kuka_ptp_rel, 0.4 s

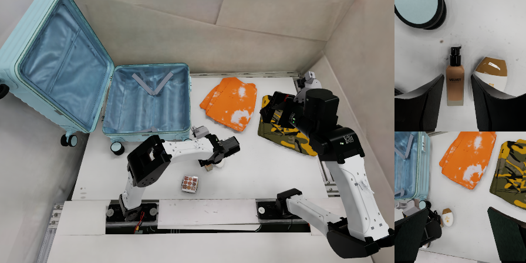R joints 17 54 78 -52 4 22, 254 -229 349, 86 19 -47, 5 -95 -30, 95. L joints -64 114 81 -54 -35 -89, 228 1 44, 53 22 -82, 42 -91 3, 43. Camera -169 32 941, 51 0 -86, -1 -100 -1

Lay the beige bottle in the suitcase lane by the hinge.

R: GRIP(95.4)
L: PTP_REL {A1 -0.12, A2 0.29, A3 -0.03, A4 -0.08, A5 -0.16, A6 -0.17}
L: GRIP(39.7)
